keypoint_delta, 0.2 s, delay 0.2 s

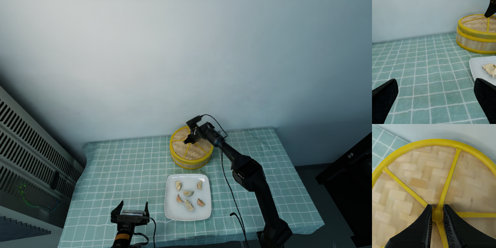R 12 822 601, -27 87 41, 83 0 55, 15. L -245 801 237, 1 34 94, 100 9 -4, 99. Camera 953, -2 75 66, 100 3 0

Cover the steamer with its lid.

R499491498508498510483498494 L500500500505500500496500500
